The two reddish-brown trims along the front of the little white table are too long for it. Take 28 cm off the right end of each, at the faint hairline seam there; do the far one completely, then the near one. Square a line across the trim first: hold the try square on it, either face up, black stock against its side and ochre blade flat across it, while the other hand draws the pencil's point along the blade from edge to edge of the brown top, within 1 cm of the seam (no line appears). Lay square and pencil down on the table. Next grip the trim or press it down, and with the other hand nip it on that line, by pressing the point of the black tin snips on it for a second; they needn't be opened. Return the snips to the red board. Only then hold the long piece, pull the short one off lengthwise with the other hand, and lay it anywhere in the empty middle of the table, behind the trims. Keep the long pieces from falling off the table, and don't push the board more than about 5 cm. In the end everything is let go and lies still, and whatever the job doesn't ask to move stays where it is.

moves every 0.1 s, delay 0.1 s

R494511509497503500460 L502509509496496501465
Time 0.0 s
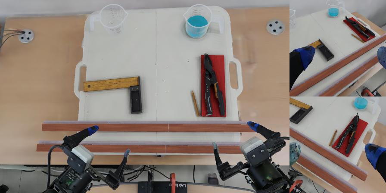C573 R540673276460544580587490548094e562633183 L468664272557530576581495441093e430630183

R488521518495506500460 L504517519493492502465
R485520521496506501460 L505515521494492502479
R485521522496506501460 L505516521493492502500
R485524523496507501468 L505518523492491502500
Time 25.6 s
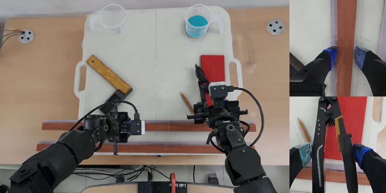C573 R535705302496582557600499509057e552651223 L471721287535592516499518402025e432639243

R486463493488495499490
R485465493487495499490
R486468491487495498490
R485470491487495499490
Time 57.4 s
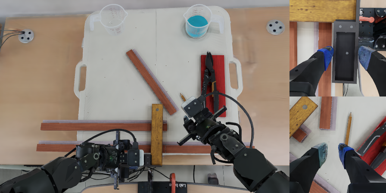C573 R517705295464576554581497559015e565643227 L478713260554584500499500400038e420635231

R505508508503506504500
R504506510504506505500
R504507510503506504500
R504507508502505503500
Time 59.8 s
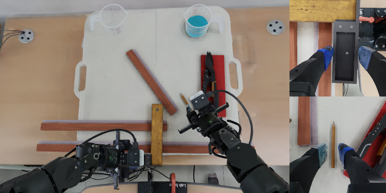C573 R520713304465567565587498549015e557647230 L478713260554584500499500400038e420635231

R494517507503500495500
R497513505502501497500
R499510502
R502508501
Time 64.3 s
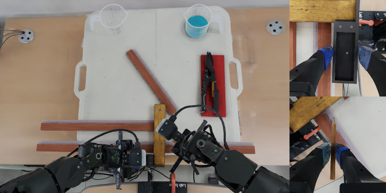C573 R511706270483598511558501581006e561645231 L480714260556583499499500400038e421636232

R496506501 L497506500
R493511502 L499505500
R493510501 L500504501
R496509501 L499504502
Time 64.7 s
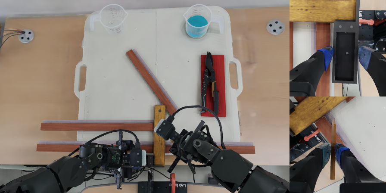C573 R510709270483598511558501581006e560646231 L480716259556583499499499400038e422637232

R498508502 L499503502
R500505501 L499502502
R500504501 L499502505
R499504500 L500502508
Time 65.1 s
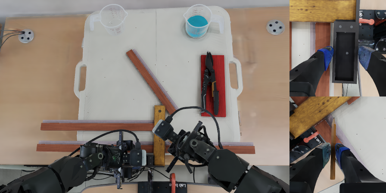C573 R509711270483598511558501581006e558646232 L480717260556583499499499400038e423638232

R499503497 L499503507
R499502494 L498503504
R499501495 L498503502
R500501496 L498502502
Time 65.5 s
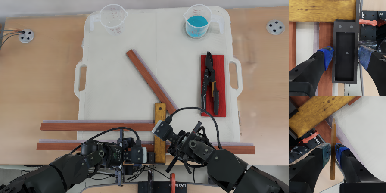C573 R509712270483598512558500581006e558647231 L481717262557582499499500400038e424638233

L498502501
L497501501
L497501501
L497502501
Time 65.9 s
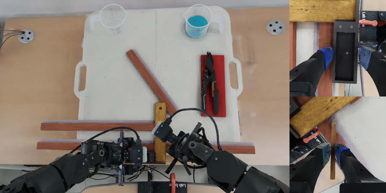C573 R508713269483598512558500581006e558647231 L481717262557582499499500400038e424638233

L498502500
L498501500
hold
R500502497
R499503494
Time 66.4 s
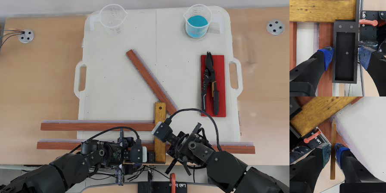C573 R508713269483598512558500581006e558647231 L481717262557582499499500400038e424638233

R499504492
R500503492
R501502492
R501503490
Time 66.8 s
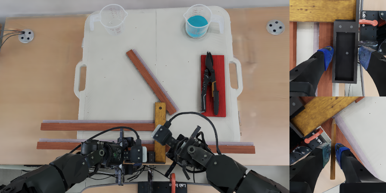C573 R508713267483598513559500581006e558647230 L481717262557582499499500400038e424638233

R502503489
R502503487
R502504484
R502505483498499499495
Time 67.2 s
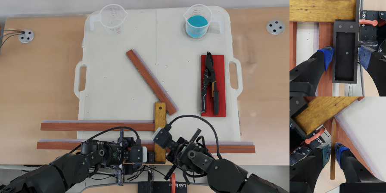C573 R507713265482597514559499581006e559647228 L481718262557582499499500400038e424638233

R503504488
R503503489498499499495
R503503488
R503503488498499498495
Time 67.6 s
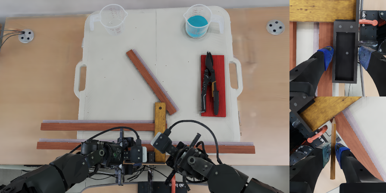C573 R507713262482597514559499581006e559647226 L481718262557582499499500400038e424638233

R503503488498499498495
R503503487
R503503488
R503502492
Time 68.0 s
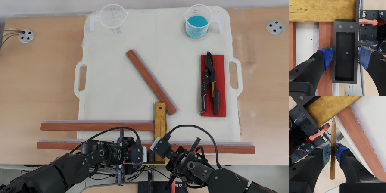C573 R507714258483598513558499582006e560647225 L481718262557583499499500400038e424638233

R502500498
R502500499
R502501499
R502501499
R502501499
R502501500
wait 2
R506493500 L500490499
R510487499 L500481498
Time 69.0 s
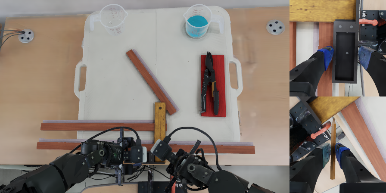C573 R508714257483598512558500582006e561647224 L480717262556583499499500400038e424638233

R514482508503500505495 L496475510501493499490
R517480517506500510495 L492473523501487498490
R522489526508500512495 L487483532501484499490
R521500527509500512495 L485493537502483499490
